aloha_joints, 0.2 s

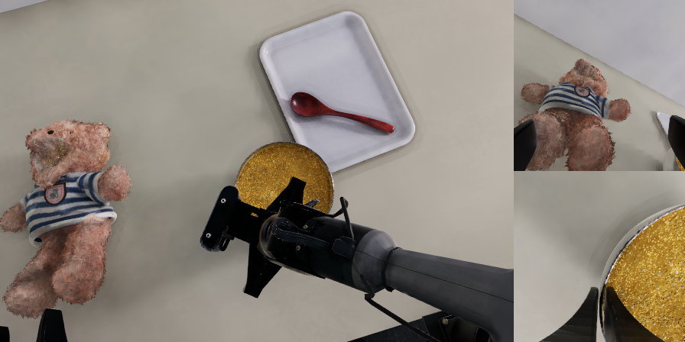R joints 50 99 -55 -5 39 3, 219 -47 71, 14 8 -99, 77 -63 6, 4. L joints 3 -2 1 -35 23 1, 177 260 192, 96 -17 -25, 0 -83 56, 99. Camera 153 -9 798, 22 -7 -97, -27 -96 1
[0.061, -0.031, 0.023, -0.610, 0.394, 0.017, 1.00, 0.881, 1.735, -0.955, -0.096, 0.687, 0.059, 0.04]

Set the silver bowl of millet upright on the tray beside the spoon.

[0.061, -0.031, 0.023, -0.609, 0.394, 0.017, 1.00, 0.877, 1.705, -0.991, -0.083, 0.757, 0.039, 0.00]
